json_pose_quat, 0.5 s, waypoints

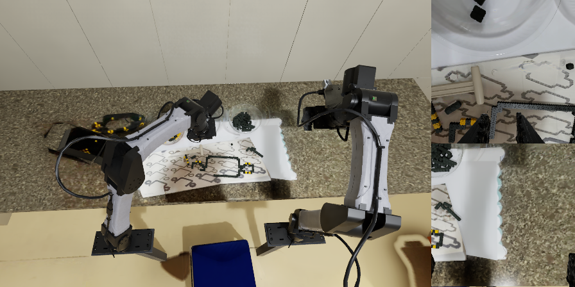R 281 -356 304, 47 -2 -88, -2 -100 1, 94. L 361 4 121, 26 -13 -96, 2 -99 14, 22. Camera -125 -7 873, 51 -3 -86, -5 -100 1
{"right": {"position": [0.281, -0.356, 0.304], "rotation": [0.007, 0.970, -0.008, 0.245], "gripper": 0.094}, "left": {"position": [0.361, 0.004, 0.121], "rotation": [0.070, 0.989, 0.019, 0.133], "gripper": 0.022}}

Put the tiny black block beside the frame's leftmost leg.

{"left": {"position": [0.382, -0.100, 0.051], "rotation": [0.097, 0.991, 0.034, 0.081], "gripper": 0.021}}
